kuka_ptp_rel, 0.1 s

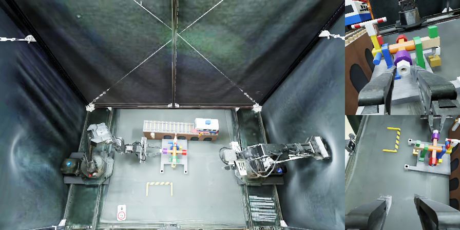R joints 6 -49 36 0 66 0, -27 -237 284, -6 59 -81, 99 12 1, 33. L joints 29 23 63 30 -87 9, 88 85 91, -3 -100 -3, -98 4 -18, 19. Camera -228 7 1228, 44 0 -90, 0 -100 0

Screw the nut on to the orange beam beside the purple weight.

R: GRIP(34.1)
L: PTP_REL {A1 -0.28, A2 0.19, A3 0.02, A4 -0.35, A5 -0.15, A6 4.40}
L: GRIP(7.1)
